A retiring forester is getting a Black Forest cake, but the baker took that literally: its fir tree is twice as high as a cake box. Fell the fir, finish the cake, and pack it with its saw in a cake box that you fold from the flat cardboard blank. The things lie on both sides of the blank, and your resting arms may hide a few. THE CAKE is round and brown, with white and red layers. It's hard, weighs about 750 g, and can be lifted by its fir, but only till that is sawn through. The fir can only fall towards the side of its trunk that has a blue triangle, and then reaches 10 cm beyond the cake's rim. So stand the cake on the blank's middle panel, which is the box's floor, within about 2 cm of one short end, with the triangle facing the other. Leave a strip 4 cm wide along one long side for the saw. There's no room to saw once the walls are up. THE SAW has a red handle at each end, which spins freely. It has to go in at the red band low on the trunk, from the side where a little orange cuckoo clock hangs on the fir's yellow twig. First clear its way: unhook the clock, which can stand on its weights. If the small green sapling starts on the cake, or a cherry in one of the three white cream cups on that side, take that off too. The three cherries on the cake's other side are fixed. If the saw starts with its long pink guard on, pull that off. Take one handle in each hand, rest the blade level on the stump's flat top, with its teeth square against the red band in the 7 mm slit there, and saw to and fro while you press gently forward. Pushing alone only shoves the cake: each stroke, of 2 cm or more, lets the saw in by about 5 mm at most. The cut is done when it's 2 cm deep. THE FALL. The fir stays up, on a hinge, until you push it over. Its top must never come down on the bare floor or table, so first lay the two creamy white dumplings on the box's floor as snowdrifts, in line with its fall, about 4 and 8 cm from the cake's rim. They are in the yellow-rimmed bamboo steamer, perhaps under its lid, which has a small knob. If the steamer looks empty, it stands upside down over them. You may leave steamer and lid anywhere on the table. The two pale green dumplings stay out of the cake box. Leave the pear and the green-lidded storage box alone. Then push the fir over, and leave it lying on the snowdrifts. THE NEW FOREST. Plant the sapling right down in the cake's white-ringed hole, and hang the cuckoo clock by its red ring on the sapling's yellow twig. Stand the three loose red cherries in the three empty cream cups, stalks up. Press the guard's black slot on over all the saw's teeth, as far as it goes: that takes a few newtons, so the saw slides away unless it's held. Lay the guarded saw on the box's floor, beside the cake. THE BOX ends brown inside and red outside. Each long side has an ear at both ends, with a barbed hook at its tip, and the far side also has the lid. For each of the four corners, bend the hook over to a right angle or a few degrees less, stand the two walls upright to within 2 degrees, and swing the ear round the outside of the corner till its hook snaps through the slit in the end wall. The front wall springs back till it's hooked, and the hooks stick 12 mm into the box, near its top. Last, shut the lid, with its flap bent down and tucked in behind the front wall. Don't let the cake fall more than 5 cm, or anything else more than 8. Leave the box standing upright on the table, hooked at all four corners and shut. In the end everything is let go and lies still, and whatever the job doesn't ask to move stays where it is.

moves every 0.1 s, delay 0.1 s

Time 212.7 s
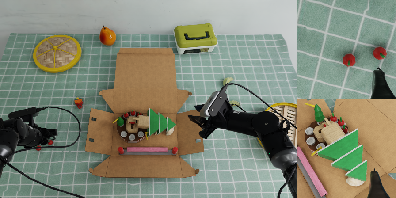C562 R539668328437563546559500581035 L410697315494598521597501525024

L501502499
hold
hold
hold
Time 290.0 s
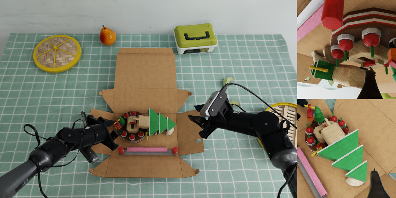C562 R539668328437563546559500581035 L475693325551573546433500574040

L487488495
L485485494
L483486495500497501500
L486491500500496501500
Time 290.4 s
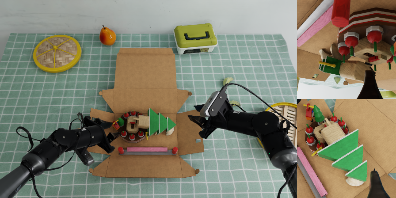C562 R539668328437563546559500581035 L474689321553573544435501576040

L489495503501496501500
L492497506501496501500
L493498507502496500500
L493498508502496500500
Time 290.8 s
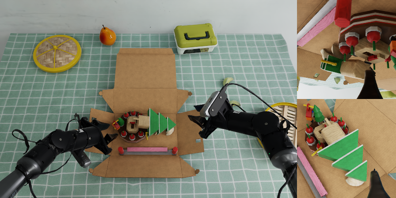C562 R539668328437563546559500581035 L472688320552574543435501576040

L493498508502497500500
L495498506501497500500
L497498505
L498498504
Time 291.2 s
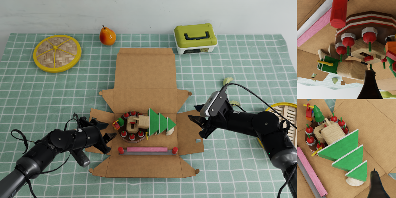C562 R539668328437563546559500581035 L471688321551574544434501575040

L499498504
L499498503
L500498502
L500499502
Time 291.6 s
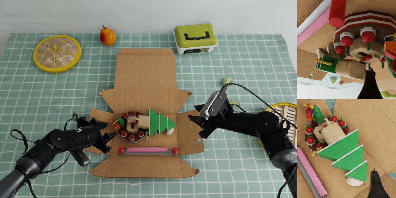C562 R539668328437563546559500581035 L471688321551573545433501574040

hold
hold
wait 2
R500502497 L498501496502506504500
R500503495499501499500 L496502493504511508500
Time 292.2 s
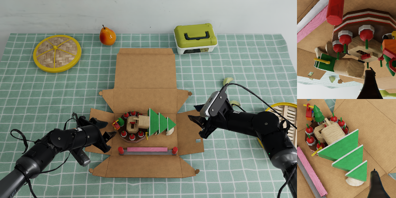C562 R539668328437563546559500581035 L471688322551573545433500574040

R501505492497503498500 L496502489506517511500
R502506490496505498500 L495502486506519512500
R504507488496507497500 L496503484506521512495
R505508487495508497500 L495503484505521512495
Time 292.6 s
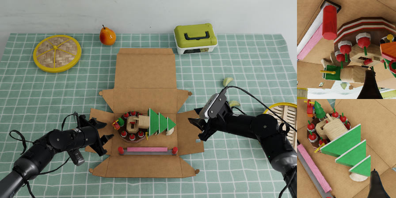C562 R539669326439565545562503579036 L469688320549576543446487583039

R505508487495508496495 L495504484505521513494
R505509487495508496495 L495504483505521513500
R506509488496508496494 L495503484506521513500
R506509488496508496500 L495503484506521513500
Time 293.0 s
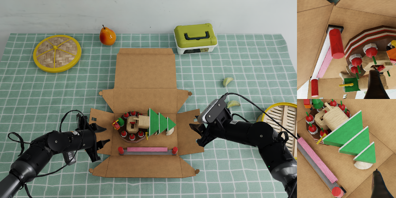C562 R540672321445570545568506573030 L467689316547579538468475591032

R506509487496508497500 L495503484505521513495
R507508487496508497500 L495504483505522513495
R507509487496508497495 L495504482505522512495
R506509488496508497495 L496503482505522512500
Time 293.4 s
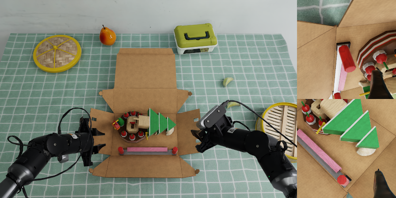C562 R542676316451575545574508567027 L464689312544583535492465593027

R506509488496508497500 L495504482505522513500
R506508488496509497500 L494505482505522513500
R507508488497509497500 L494506482505522513500
R507509488497509496500 L494507481504522513500
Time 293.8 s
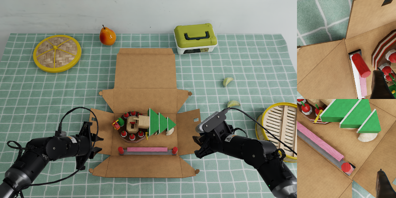C562 R543679311458580543580510559024 L462689309540586532518458589025

R507509488497508497495 L493507481504522513495
R506509488497508497495 L493507481504522513495
R506509488497508497494 L492507481504522513494
R506509488496508497500 L492507481504522514500
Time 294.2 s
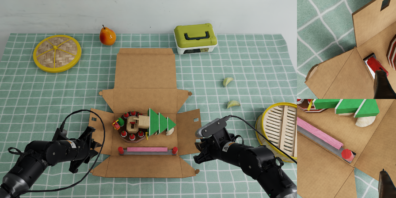C562 R545682307465584542585511551018 L460690305535589530543456579020

R507509488496508497500 L492507481504522514500
R506510486496508497500 L492507482503522514500
R506511485496508497495 L491508482503521513495
R507511485496508497495 L491508482503521513495
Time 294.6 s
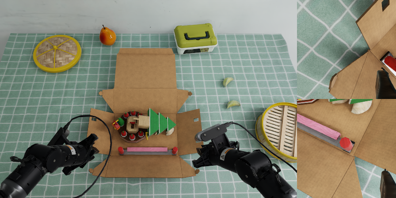C562 R546685302471587540590511543014 L458691301530591529565459564016

R507511486496508497500 L490508482504522513495
R507511486495508497500 L490507483504522513500
R507511485495508496500 L490507483504522514500
R507510485496508496500 L490507483504521514500
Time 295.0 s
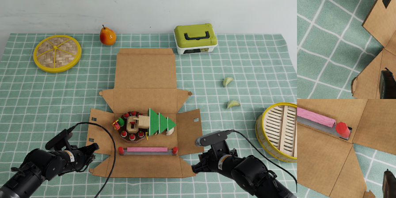C562 R547689298477590537594510533011 L455691298525593529582464544010

R507510485496508496500 L490508483503521514500
R508511486496508497500 L490509484503521513500
R507511486497508497495 L490509485503521513500
R506510488497507497495 L490508486503520512500
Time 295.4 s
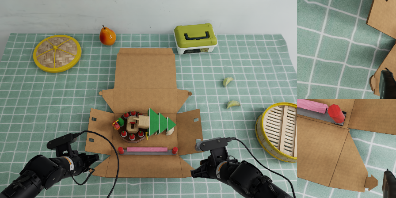C562 R549693292483593534597509524009 L453692294519593530594474522010

R506507491498505497500 L491507488502515510500
R505505493499504497500 L492507489501514509495
R505506493499504497500 L492508489501514509495
R505506494499504497500 L492508489501515510500
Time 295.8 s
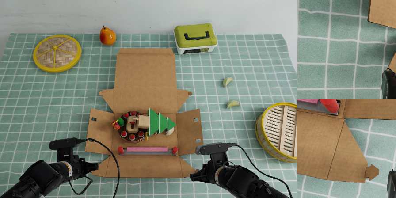C562 R549695289487594532598507518002 L451693292516594532598482504004

R505505495499503497496 L492509488501515510496
R505504496499502498500 L492509488501515510500
R504504497 L493508490500512508500
R504503498 L494507493499507506500
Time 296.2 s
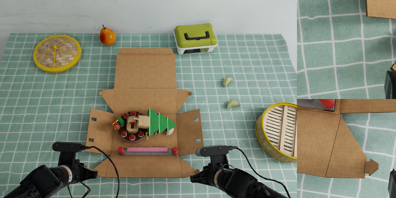C562 R550696288489594531599506514000 L450695290513594532599491489000

R503502499 L495505494499504504500
R503501499500500498506 L496505494499502503505
R503501499 L496505495498501502500
R503501500 L496505495
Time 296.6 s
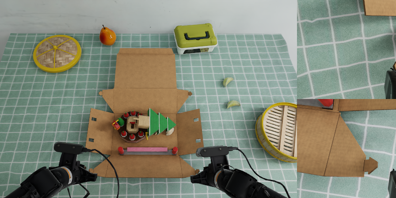C562 R550696287490595530599506513000 L450695290512594533598493484000

R502501501 L496503496
L498502497
L499501498
hold
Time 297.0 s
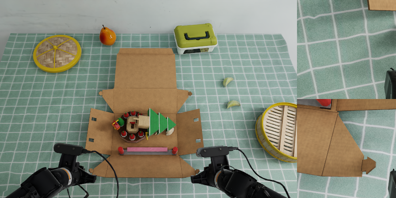C562 R551696287491595531599505513000 L449696289510594531598495483000

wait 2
R500508502 L500509502
R501516505 L499517505
R499520508 L500522508
R497521509 L503522510
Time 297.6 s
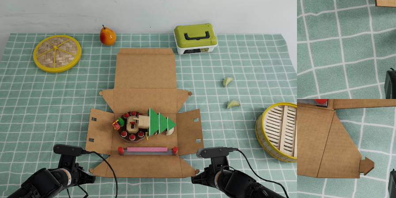C562 R552699287492595531599505513000 L447699289510595531599495484000

R496514508 L504515509
R492508505 L509509506
R488505503 L513506504
R490503502 L511504503
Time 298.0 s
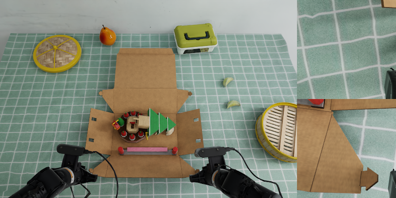C562 R551704289492595531599505513000 L448704290511595531599494484000

R489500503 L510501504
R489498503 L510499504
R487497504 L512498505
R489496504 L510497506
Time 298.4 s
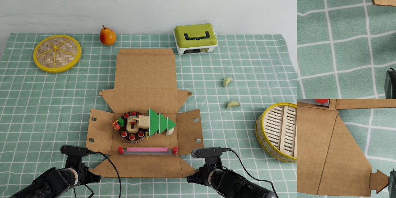C562 R549705289492595531599504513000 L450705290510595530599494484000

R489497504 L511497506
R488498503 L512497505
R487498502 L513498504
R489498503 L511498505
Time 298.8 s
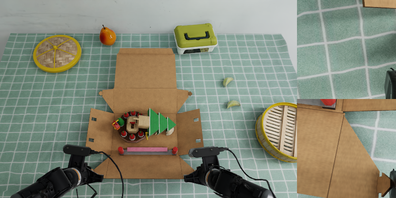C562 R547705289492595531599504513000 L452705290510595530599494485000

R491498503 L508498505
R493498503 L507497505
R493498503 L507497505
R494497503 L507497505
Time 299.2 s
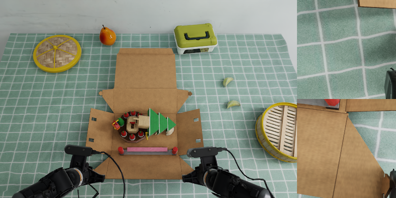C562 R546705289493595531599504513000 L453705290510595530599495485000

R494497503 L506497505
R495498502 L505498504
R496499501 L503499503
R498500501 L502499502
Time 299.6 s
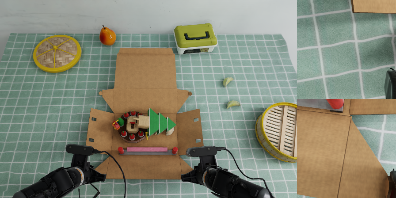C562 R545704290491595531599505513000 L454705291511594531599494484000

hold
hold
hold
hold
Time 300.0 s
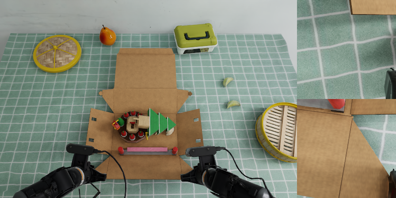C562 R545704290492595531599504513000 L455705291511594531599494484000

hold
R505494500 L495495500
R510489501500501501500 L490489501
R513487505500497500500 L488488505500503501500
R514487508499494498500 L487489507498505502500
